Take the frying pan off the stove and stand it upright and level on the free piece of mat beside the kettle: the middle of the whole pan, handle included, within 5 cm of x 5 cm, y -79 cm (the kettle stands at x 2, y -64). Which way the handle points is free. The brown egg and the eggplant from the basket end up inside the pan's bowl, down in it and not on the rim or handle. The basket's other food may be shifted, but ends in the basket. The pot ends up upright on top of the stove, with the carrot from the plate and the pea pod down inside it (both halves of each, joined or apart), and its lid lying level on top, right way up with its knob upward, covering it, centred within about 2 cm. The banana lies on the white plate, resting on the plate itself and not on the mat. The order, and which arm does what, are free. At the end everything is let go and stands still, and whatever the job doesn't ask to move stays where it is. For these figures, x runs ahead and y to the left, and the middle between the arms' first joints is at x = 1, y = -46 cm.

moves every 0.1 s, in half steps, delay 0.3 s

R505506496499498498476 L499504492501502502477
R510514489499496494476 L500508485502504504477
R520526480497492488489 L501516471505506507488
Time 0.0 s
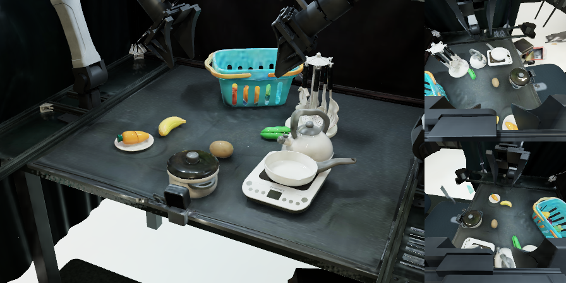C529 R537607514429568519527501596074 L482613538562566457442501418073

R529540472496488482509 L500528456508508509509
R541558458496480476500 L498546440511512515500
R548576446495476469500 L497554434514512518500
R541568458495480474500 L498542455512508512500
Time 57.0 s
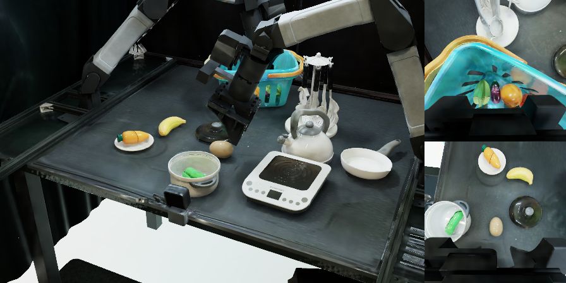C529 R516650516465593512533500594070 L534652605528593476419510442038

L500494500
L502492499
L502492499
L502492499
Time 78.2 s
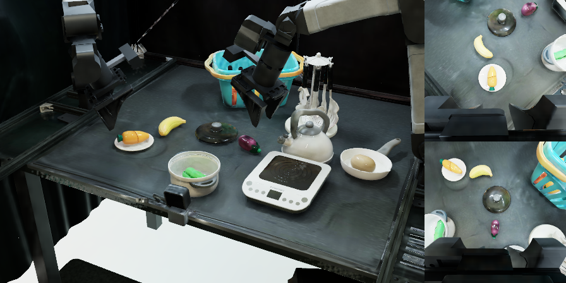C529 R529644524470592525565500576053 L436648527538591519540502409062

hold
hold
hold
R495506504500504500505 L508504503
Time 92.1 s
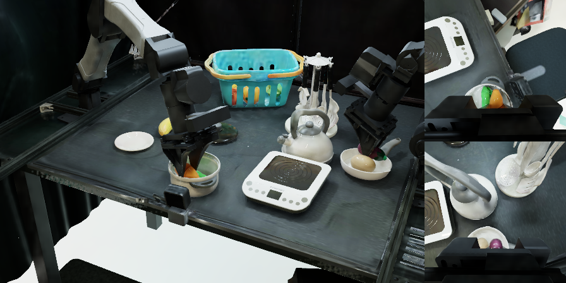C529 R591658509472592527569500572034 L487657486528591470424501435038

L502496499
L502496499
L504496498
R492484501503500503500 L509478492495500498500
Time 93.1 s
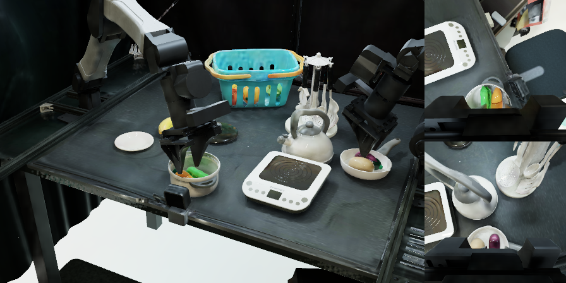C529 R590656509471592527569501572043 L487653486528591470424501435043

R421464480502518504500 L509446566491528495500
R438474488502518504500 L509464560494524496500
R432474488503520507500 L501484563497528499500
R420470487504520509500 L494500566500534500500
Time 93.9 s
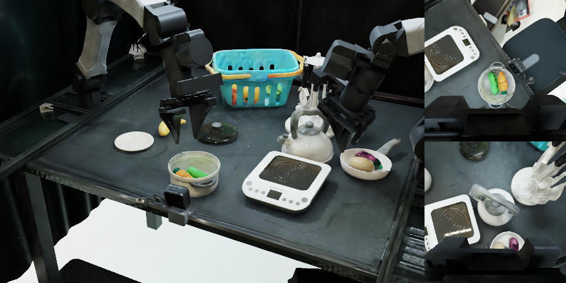C529 R574649502475593526571500570043 L485644501521591465413502452043

R411472480504518509500 L494504570496538500500
R407472477504518509500 L490512577496540500500
R414474479504516509500 L490512572496538502500
R416472478503516507500 L493510569496538500500
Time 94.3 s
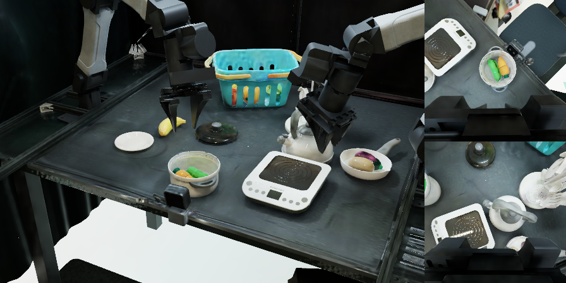C529 R563647498478593528576499565043 L484644514514592463406501467043

R413472477502516505500 L493510569495540498500
R411472476503514507500 L491510569496538500500
R410474474503514507500 L492510571497538499500
R412474473503514507500 L492510571495540498500
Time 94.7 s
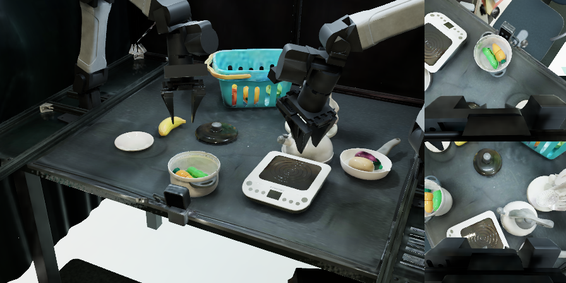C529 R550645495479593530580499560043 L482646526506592461401500484043

R413474475503514507500 L490512568495538498500
R412476473503514507500 L492510571495540498500
R409476472503514507500 L493510573495542498500
R413478470503512507500 L493508569494540496500
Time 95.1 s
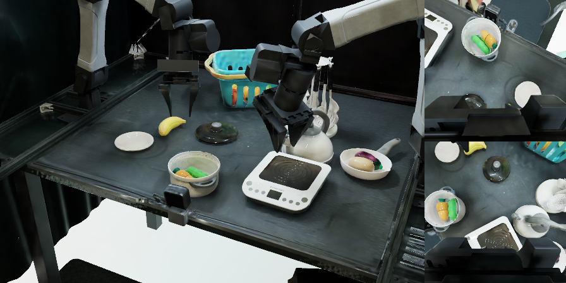C529 R537643491480593531583499555043 L480647538498592460400498501043

R413478470503512507500 L495508568493540494500
R415480472503512507500 L493506564493538494500
R423482475503510507500 L496504556494534496500
R436486478503510507500 L497504549494530496500
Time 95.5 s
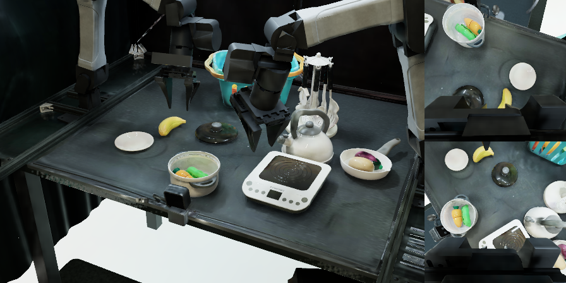C529 R526640488481593533586499551043 L479648549490592461402497517044

R445488480502508505500 L498504540494526496500
R451490482502508505500 L498504536496522495500
R457494482502506505500 L496504530497518497500
R469496485504504505500 L496504521497512497500
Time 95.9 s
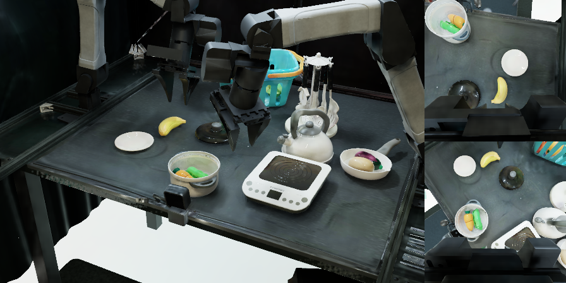C529 R515638484482592534589500546043 L478649559484591462406498534044

R474496485 L498504520497510499500
R475496487 L496506521497508499500
R472496486503502503500 L497504523500506500500
R474498485 L495506524500506500500
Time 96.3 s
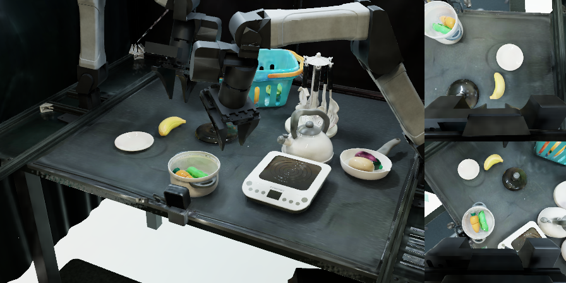C529 R510637483482592535590501544043 L478649562482591462410500543044

R471500484503504503500 L494506527500506500500
R477500486 L497506523
R482502488 L497504519
R489502490 L497504514
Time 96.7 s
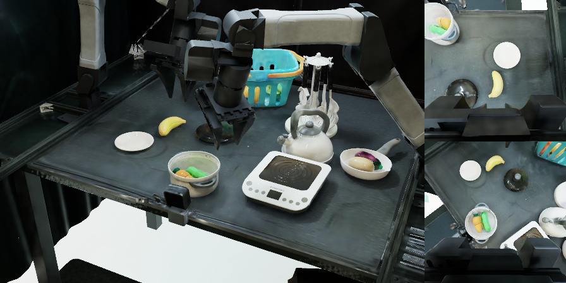C529 R507636482483592535590501543043 L477649564480590462411500546044

R492502491 L497504514
R492502491 L497504514
R492502491 L496504515
R492502492 L496504511
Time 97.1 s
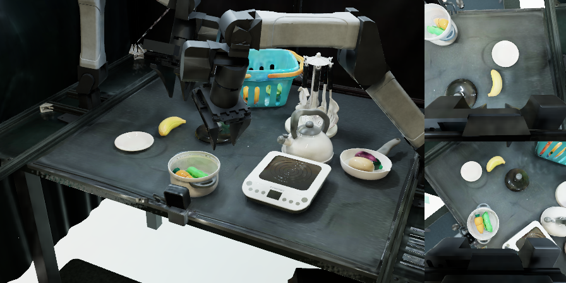C529 R506636482483592535591501542043 L477649565480590462413501549044

R496502495 L497502508
L499500503
L499500503
hold
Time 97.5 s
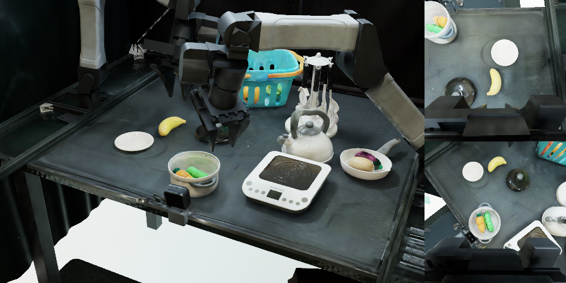C529 R505636481482592536591501542043 L477649567480590462412501548044

hold
hold
hold
R499508507500498500486 L495506493500502500521
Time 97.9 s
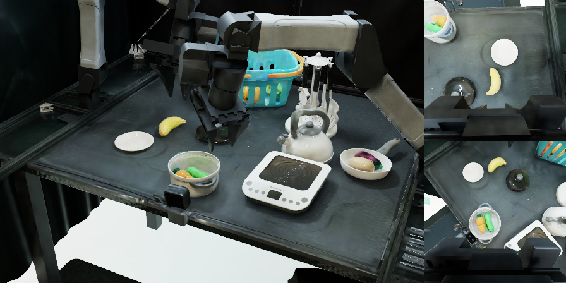C529 R504636481482591537591501542043 L477649567480590462412500548044

R498514516499498498486 L492510486500502500521
R497528532 L486516473500504500511
R502538545499496494500 L483520462
R504546564500496491500 L476528450500506500500
R506540569499496492500 L471532449
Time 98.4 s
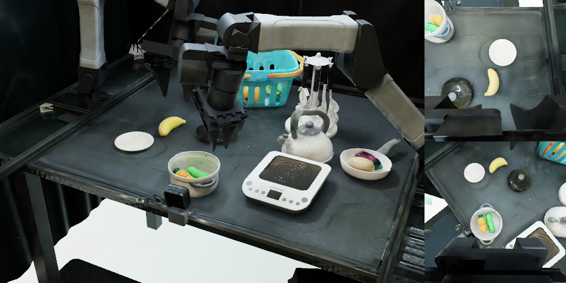C529 R503637480480591537591503542028 L475650567479590463412499548067

R507530560498496495500 L474528455499502503500
R510528542498494495500 L478528466
R509524526496494495500 L488526473
R511520519497494497500 L490524476
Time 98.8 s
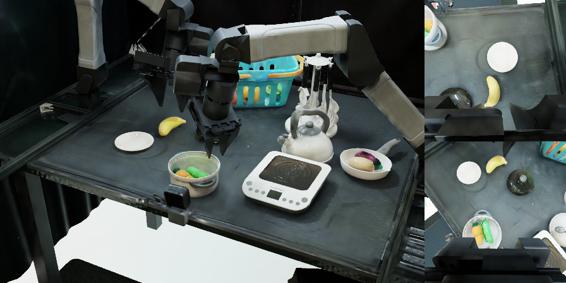C529 R501646489483591538591500541028 L472655561478591464415500552066

R510518518497494497500 L490522478
R514510516497496497500 L491516480
R512504512 L493514484
R510506509 L495516483
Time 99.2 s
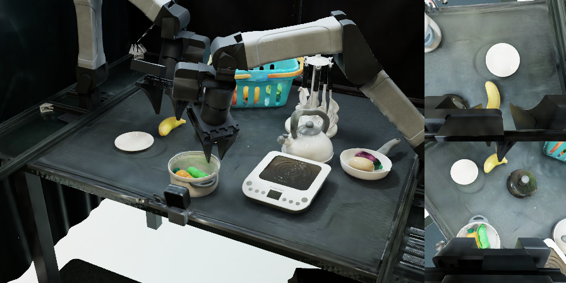C529 R501651492484591538591499542028 L471659559479591464415501552066

R510508509 L495518485
R510508509 L495520485
R510508509 L494522485
R510502509 L494520485498500505500
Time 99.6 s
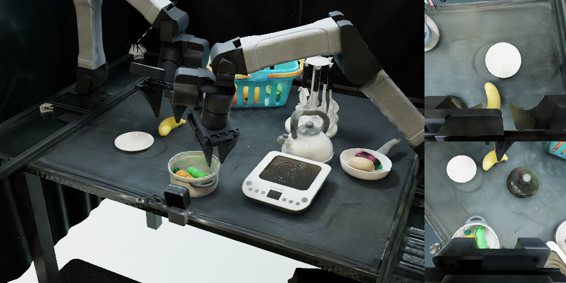C529 R501654493485591538590498543028 L470661558479591464415501552066

R510498509 L492518486499500507500
R510494509 L494514485499500507500
R510492509 L494514485499500507500
R510492509 L495514485499500507500
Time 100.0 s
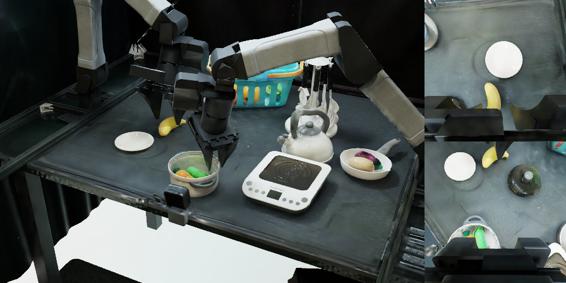C529 R501656493485591538590498543028 L470662558480591464415502552066

R510492509 L495514485499500507500
R508488508 L496510486
R502480504 L500502489
R498480501 L501500493
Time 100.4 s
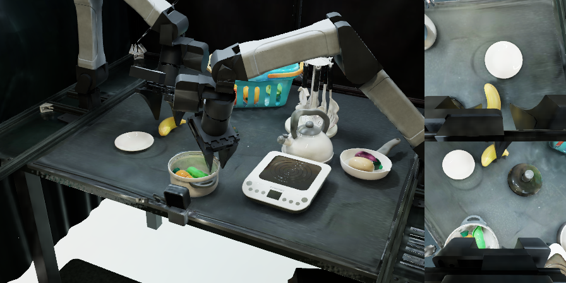C529 R502658494486592537590497543028 L470663558479591464415501552066

R497486499 L502498495
L503498497
R502504499 L504498498
R502506499 L504498498
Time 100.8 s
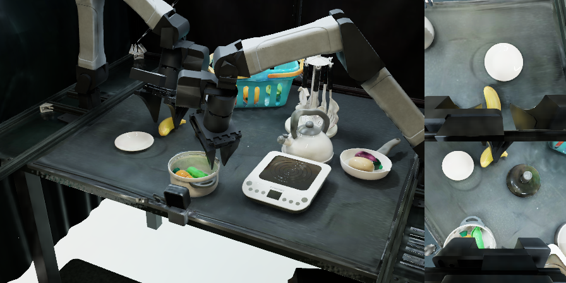C529 R502656494485592536590498543028 L469664557477590464415499552066

R502506499 L504498498
R502506499 L504498498
R500504500 L504498498
R500504500 L504498498
L504498498
L504498500
L504498500
L504498500
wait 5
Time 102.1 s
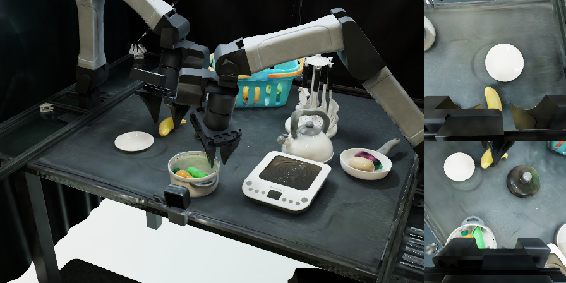C529 R502655494484592536590499544028 L469664556477590463415499552066

R500502500500500500472 L500500500500500500460
R500502500500500500472 L500500500500500500460
R500502500500500500487 L498500501500500500460
L498500501500500500470
L498500501500500500473
L498500501500500500474
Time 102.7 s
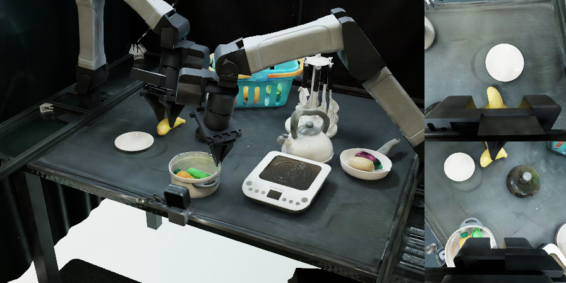C529 R502655494484592536590499544002 L470664556477590463415499552031

L498500501500500500474
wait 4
R491486500501500502498 L510488498498500496490
R483468501501500506498 L523474492497500493490
R485454500501500506498 L522464490499500492490
R488446499501500506498 L516458493499500492490
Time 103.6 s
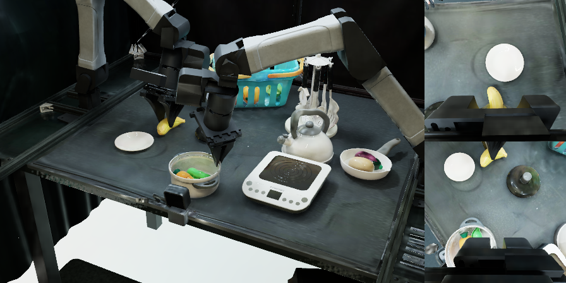C529 R502655494484592536590499544002 L470664556477590463414499552027

R504440500 L499454494
R518432501501500506498 L493446490
R539422500501500506498 L486442478498500495490
R555406500500500511498 L476446471
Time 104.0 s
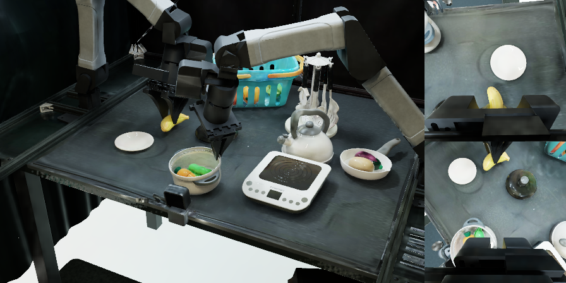C529 R502651494484592536590499544002 L472661555479590463415501552027

R555404500500500511498 L474456474
R562416501500500509498 L466468471499498498490
R572436501501500506498 L461478467
R586448502 L453482462501496502490
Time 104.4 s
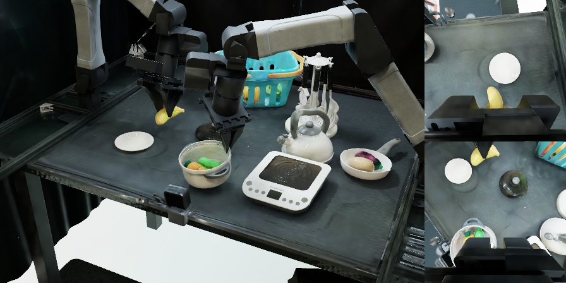C529 R508647495486592536590496544002 L469655553479591463415502553027

R559456500 L459490476502494504490
R556460499500500509498 L456500480502494504490
R567468499499500507498 L451506478502494504490
R585474500 L440508474502496505490
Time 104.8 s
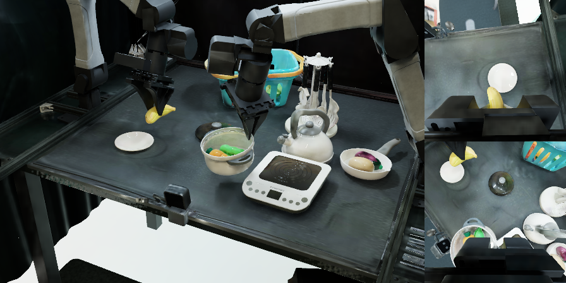C529 R521638495486592536590496544002 L463651546479591463416503554027

R559470500500500509498 L452508484502494505490
R558474498500500509498 L456510489502494505490
R565480500500500509498 L458512488504494505490
R585486500500500504498 L452514484504496505490
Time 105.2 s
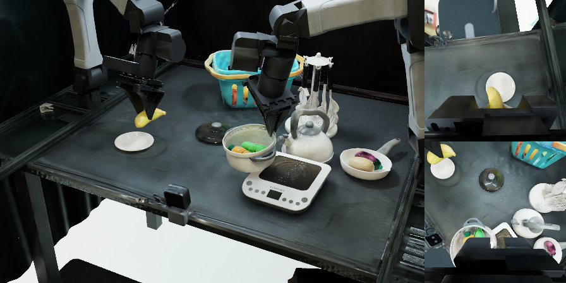C529 R533636495487592536590495544002 L457651541479591463416503554027

R561482500501500506498 L462512493504494505490
R552492499500500509498 L473518503503494503490
R552504499501500506498 L484524509503494501490
R556510499 L484526509
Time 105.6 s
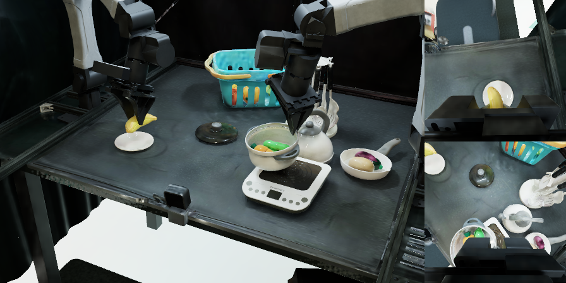C529 R545636496487592536590495544002 L452653536478590463416501554027

R534500498501500506498 L485520511
R513504499500500509498 L487520510
R502510499500500509498 L488524512
R504516498 L488526512
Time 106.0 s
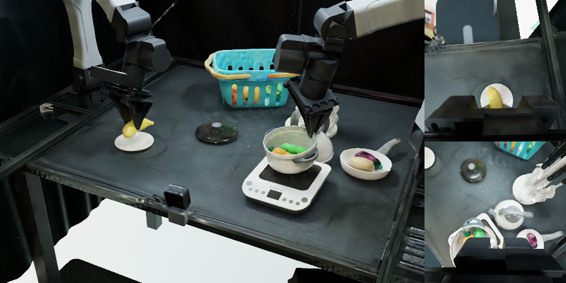C529 R553638496488592536590495544002 L451655536478590463415501552027

R505512498 L486526513505500502490
R504506498 L488524512505500502490
R499504498501500506498 L488524512506500504490
R501502497 L489522514506500504490
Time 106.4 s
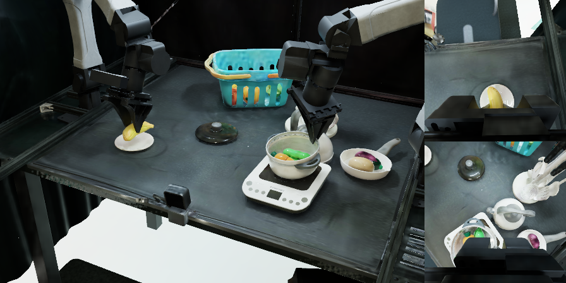C529 R555642496487592536590496544002 L451658535479590462414502552027

R502504499 L489524514508500503490
R502508499 L487528515508500503490
R502506499 L487526515508500503490
L487524515509500505490
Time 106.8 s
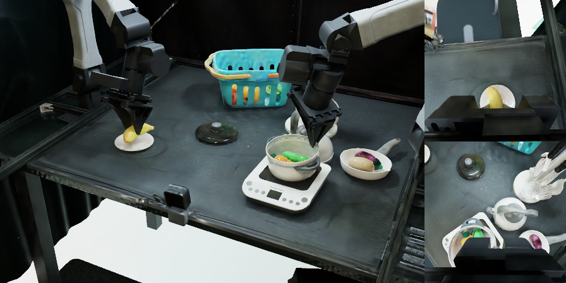C529 R555644496486592536590497544002 L451659535479590461415503552027

L489520514508500503490
R502496499 L489518514506500504490
R502496499 L489516514506500504490
R502496499 L489516514506500504490
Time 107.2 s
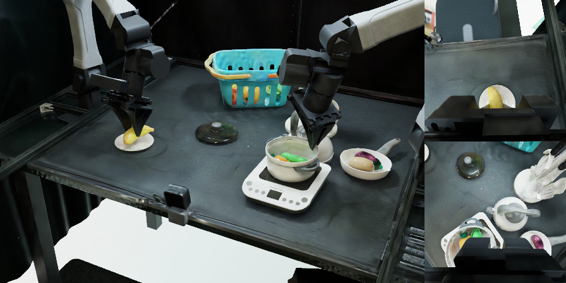C529 R555646496485592536590497544002 L451660535479590461415503552027

R502496499 L491512510505500502490
R502496499 L494508507
L497504503
hold
